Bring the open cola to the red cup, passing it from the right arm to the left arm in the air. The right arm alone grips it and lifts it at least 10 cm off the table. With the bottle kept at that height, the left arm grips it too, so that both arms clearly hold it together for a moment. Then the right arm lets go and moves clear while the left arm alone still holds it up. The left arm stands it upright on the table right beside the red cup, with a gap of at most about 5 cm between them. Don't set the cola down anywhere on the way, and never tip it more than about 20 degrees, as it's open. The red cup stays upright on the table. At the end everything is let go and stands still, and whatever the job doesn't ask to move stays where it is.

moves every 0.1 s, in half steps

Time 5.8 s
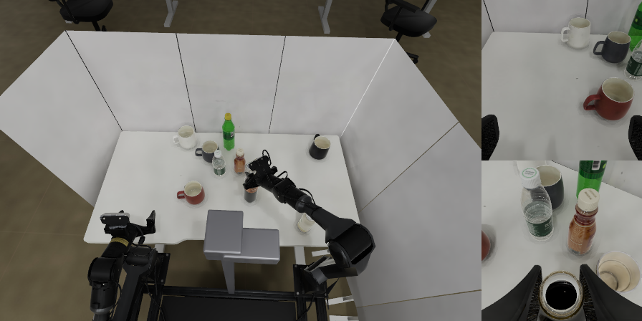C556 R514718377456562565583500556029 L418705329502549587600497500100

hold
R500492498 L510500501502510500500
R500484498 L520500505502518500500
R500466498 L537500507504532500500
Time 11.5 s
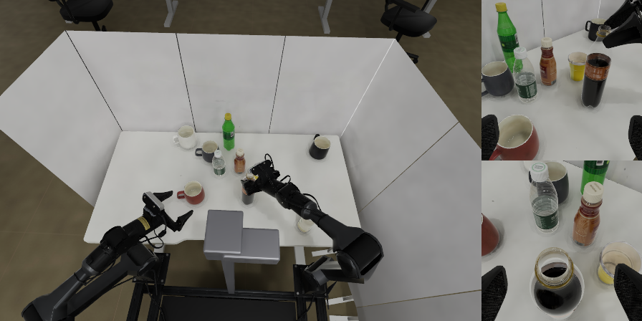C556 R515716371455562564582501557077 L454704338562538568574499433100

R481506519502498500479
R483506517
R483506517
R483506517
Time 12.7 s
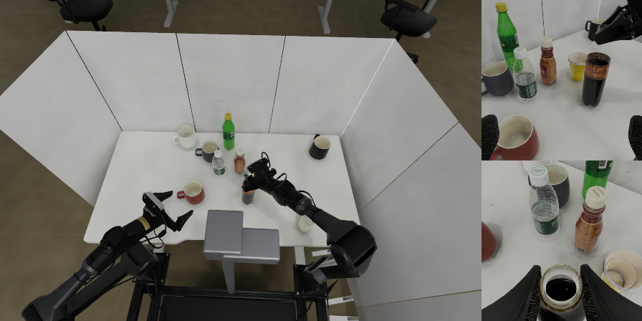C556 R513718374455562564582501557030 L454704338562538568574499433100

R496500502500498500471
R498500500500500500471
R498500500500500500471
hold
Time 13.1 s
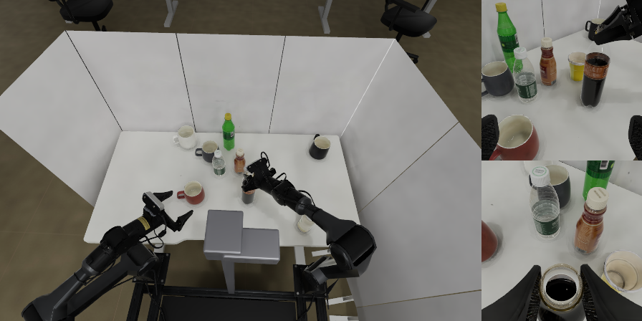C556 R512718374455562564582501557030 L454704338562538568574499433100

hold
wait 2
R500480498 L518500505502506498500
R498462498 L537500509504510498500
R498434494 L555498516506514496500
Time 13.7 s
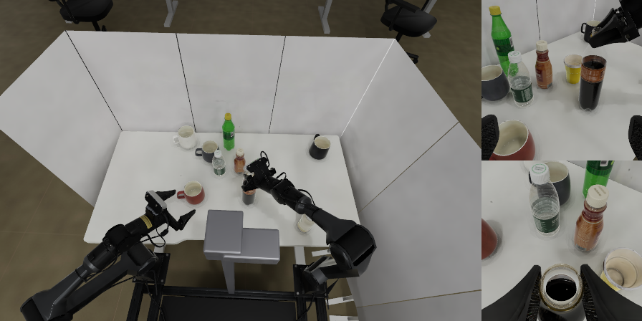C556 R512717374456564562582501557030 L458703339565537566572499430100

R493406490502496502490 L566500519506516496500
R491388491506496506490 L563502518506514496500
R487376487511492507490 L564504520506512496500
R485376483511490507490 L566504521504512496500
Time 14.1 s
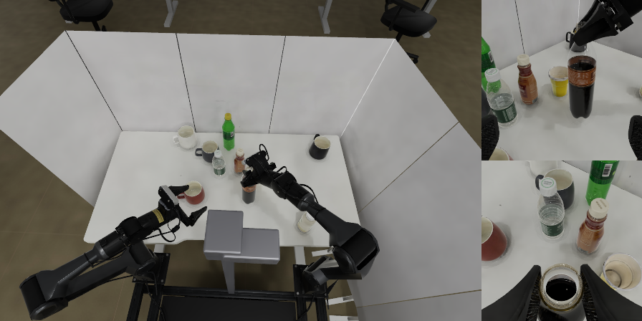C556 R511706373455566560581501559030 L468703342571533562566500424100

R487380481508488505490 L566504523504510496500
R486386477509482507490 L570500527504510494500
R486394475509476507490 L576494533506508494500
R488412479509476507490 L564492528506506494500
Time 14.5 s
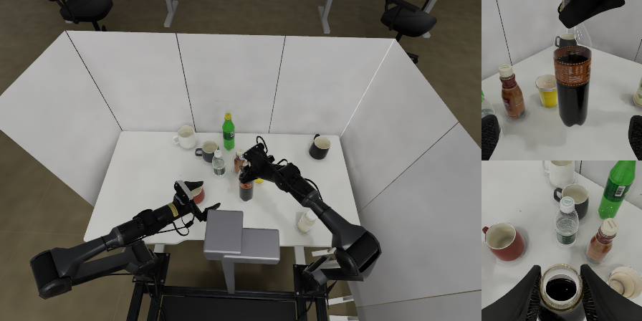C556 R507694369448566555574502568030 L480704347575532558561500421100

R493428484509476507490 L558492528506504494500
R499440490508478505490 L550494527504504496500
R499448492508480505490 L546494527
R500454494508482505490 L540494521
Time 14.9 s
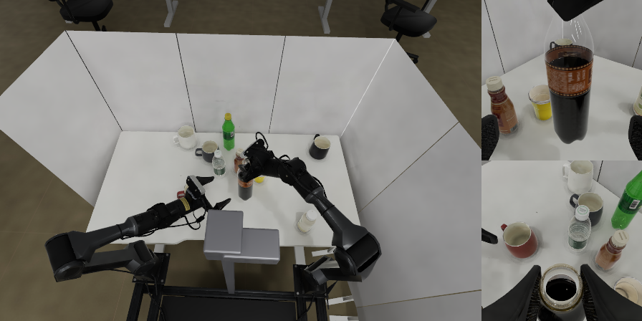C556 R506689368441565548565502576030 L489704351577531557559500420100

R500462496506488506490 L527496514
R500466498506490506490 L521496513502500498500
R500468498506490506490 L517498513
R502468498507492508490 L517498513
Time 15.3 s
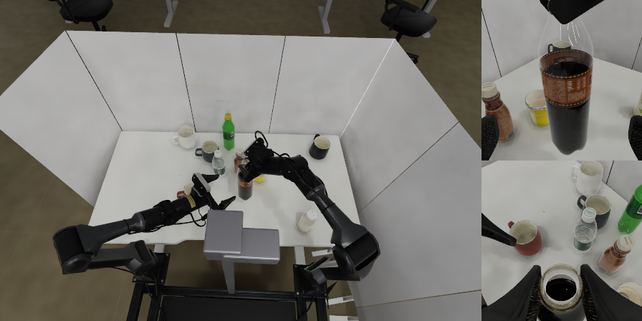C556 R506688367438565544560502580030 L492704353577530556559500419100

R502468498507492508490 L515498511
R502468498507492508490 L515496511
R502468498506492506490 L515496511
R500468498506492506490 L513496511502500498500
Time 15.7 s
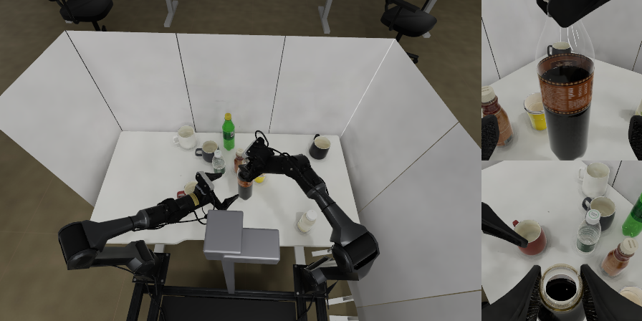C556 R506688367436565541556502583030 L495704355577530556559500419100

R500468498506496506490 L509498507
R502468500506498506490 L502498504
R502470500505500508490 L500498502
R502470500505500508490 L498498502
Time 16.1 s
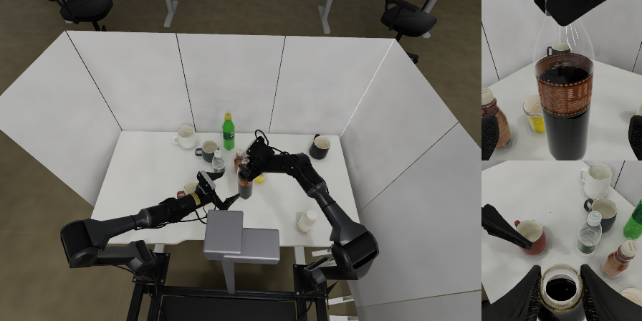C556 R506687367435564541554502584030 L496704356577530556559500419100

R502474498504500506490
R502480496
R502486496
R502490498
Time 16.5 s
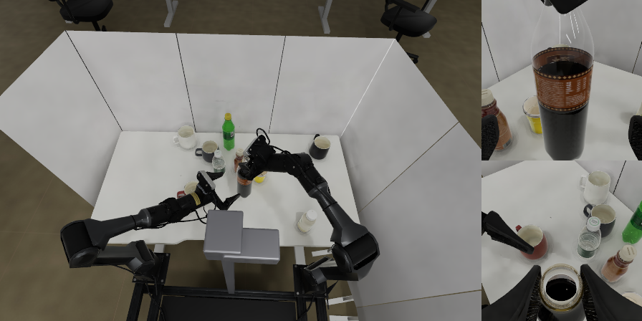C556 R506684367434562541554502584030 L496704356577529556559500419100

R502496500
hold
hold
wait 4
L517500513
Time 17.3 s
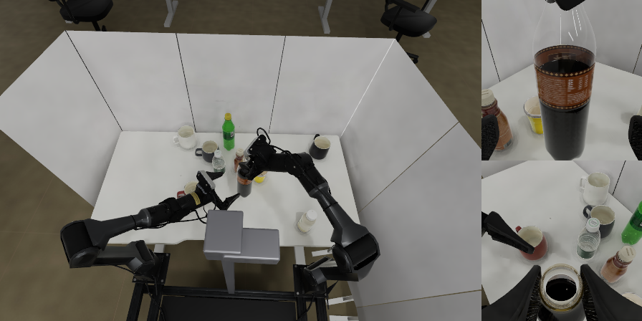C556 R506684367434562542554502584030 L496704356577529556559500419100

L536498526
L551496537
L553492536
L546492533
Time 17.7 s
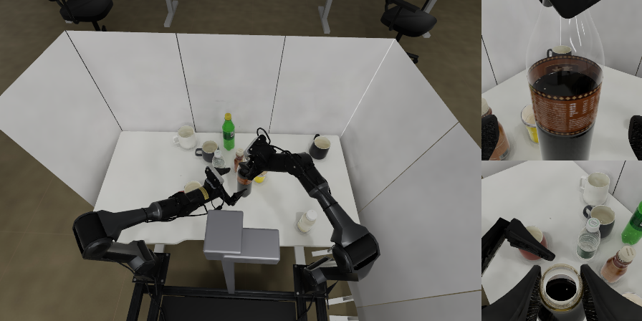C556 R506684367434562542554502584030 L503704361577530556559500419100

L538492527
L531494520
L525494516
L521494515
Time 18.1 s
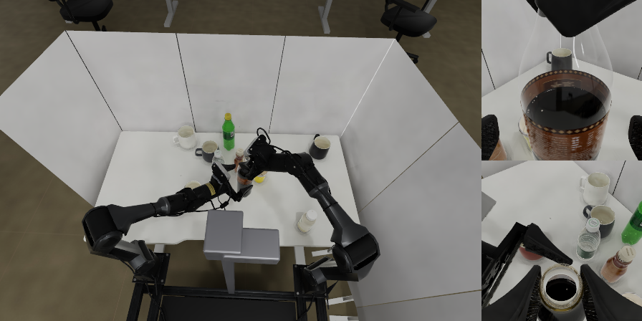C556 R506684367434562542554502584030 L508704365577530556559500419100

L521494513
L519496511
L519496511
L517496511
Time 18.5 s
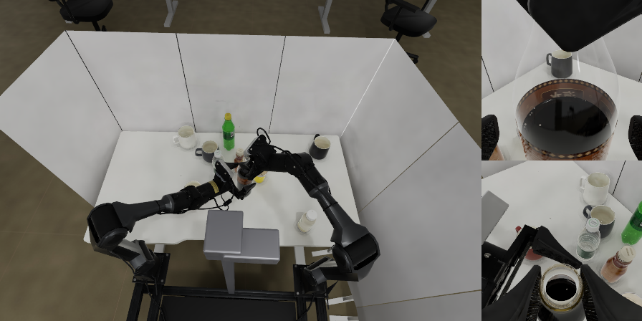C556 R506684367434562542554502584030 L510704367577530556559500419100

L513496507
L508496503
L504496502500500500460
L504496500500502500460
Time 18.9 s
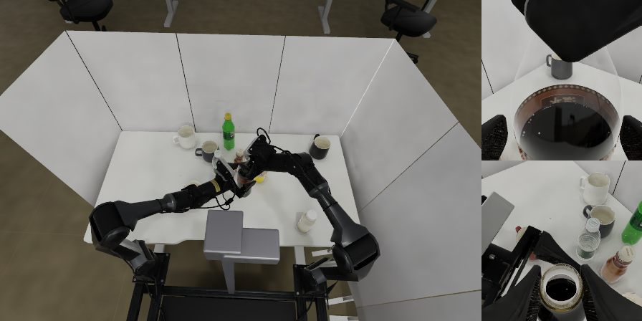C556 R506684367434562542554502584030 L511704367577529556559500419077

L504498500500502500460
L504498500500500500460
L502498500500500500460
L500498500500500500460
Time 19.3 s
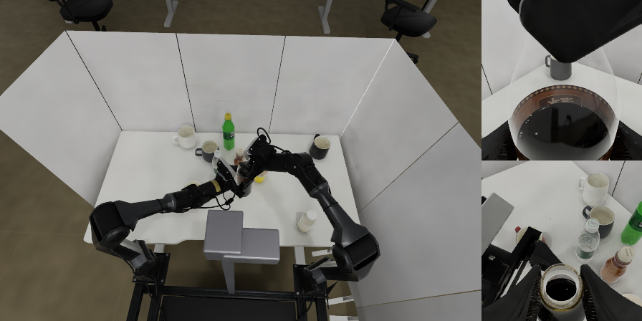C556 R506684367433562542554502584030 L512704367577529556559500419062

L500500500500500500460
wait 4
R498502498500500500527
R498502498500500500527
R500502500500500500523
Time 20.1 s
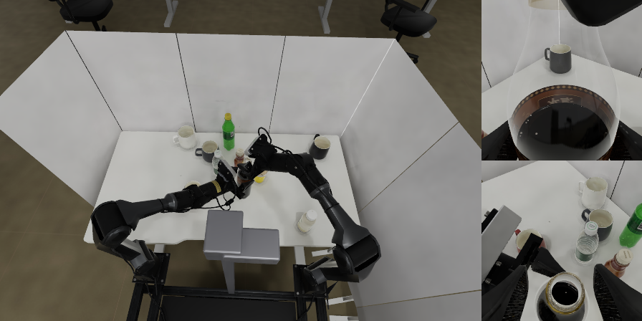C556 R506682367433560543555501584054 L512707367576534555558500419062

R500510502 L500482502504500496490
R500512502 L502470504505500492490
R498512502 L502470504507500491490
R498512502 L502472504505500492490
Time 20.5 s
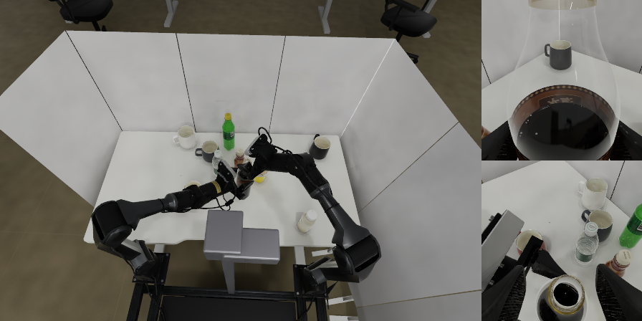C556 R506682367433560543555501584056 L511708367576534555559500419062

R513498491 L502474502505500492490
R529484482498504498500 L502480502504500496490
R546466465500508500500 L502490500
R559450456502512502500
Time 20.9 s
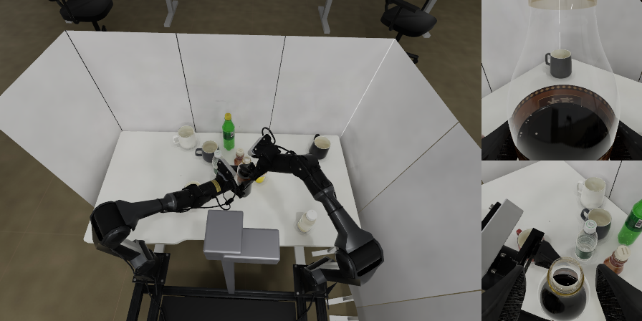C556 R509680365433560544556502583056 L512705367577530556559500419062

R557454458502514502500
R557460454502516504540 L486502503500496500490
R557462452502520504540 L470502508500494500490
R555466454502520504530 L463504509498492500490
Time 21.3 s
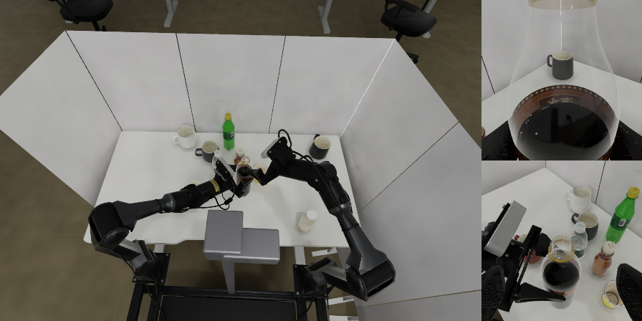C556 R518669358435555553564501577094 L510703368577529557560501420062

R555464454504522506510 L443514514498488500490
R555464450505522508500 L427524519498484502490
R551468452504520506500 L425526519498482502490
R543474459504516506500 L425536517498482502490
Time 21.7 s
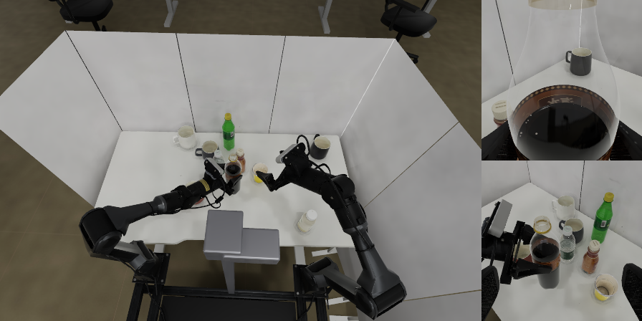C556 R526661351440549563573501569099 L499705371571529564567500425062

R534484466504512504500 L425544517498482502490
R528488470502510502500 L429548517498482500490
R519498481500506500500 L433560517498482500490
R511504489 L439568514498484500490
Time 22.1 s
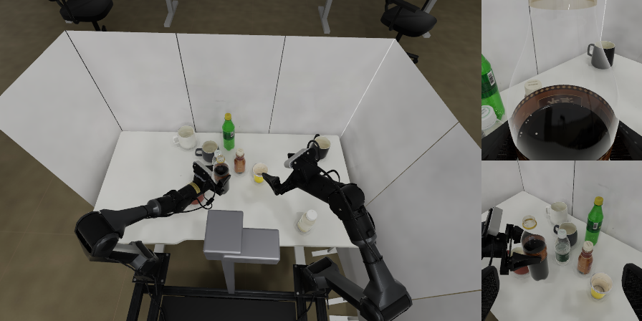C556 R530658347442545567576501565099 L487712374564529571574501432062

R506508494 L445568512498486500490
R504510496 L459576509496488500490
R504510496 L472578504496492502490
R504510494 L480574501496494502490
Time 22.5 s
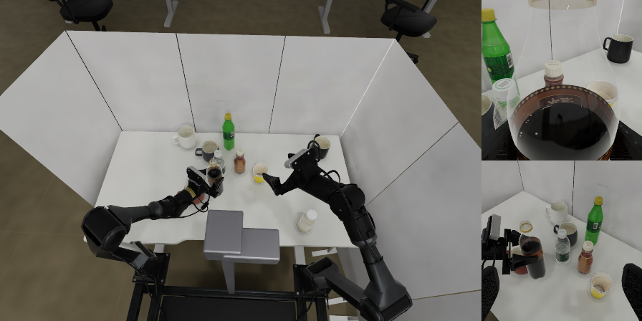C556 R530658347442546567576502565099 L481721376560528575578500437062

R504508496 L482564501
R502506498 L486552499
L490546499
L492542495
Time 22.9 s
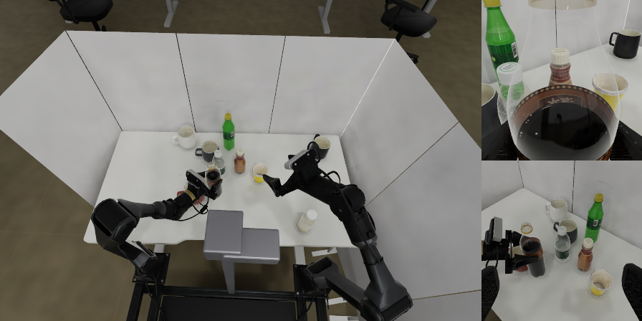C556 R530659346442547567576501565099 L479727377559528576579501439062

L494542494
L493540492
L493540492496498502490
L493540492494498502490
